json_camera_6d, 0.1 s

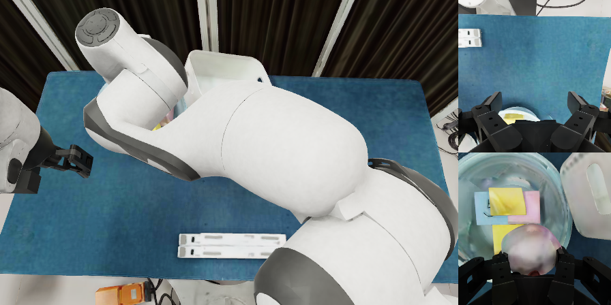R -185 -111 788, 2 22 98, 100 2 -2, 47. L -309 35 595, -1 39 92, -100 -1 0, 85. Camera 859, 1 -38 -92
{"right": {"position": [-0.185, -0.111, 0.788], "rotation": [0.024, -0.976, 0.219, 1.000, 0.019, -0.023], "gripper": 0.047}, "left": {"position": [-0.309, 0.035, 0.595], "rotation": [-0.011, 0.922, -0.387, -1.000, -0.014, -0.003], "gripper": 0.085}}

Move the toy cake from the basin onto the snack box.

{"right": {"position": [-0.141, -0.080, 0.769], "rotation": [0.009, -0.966, 0.257, 1.000, 0.010, 0.001], "gripper": 0.007}, "left": {"position": [-0.309, 0.035, 0.595], "rotation": [-0.011, 0.922, -0.387, -1.000, -0.013, -0.004], "gripper": 0.085}}
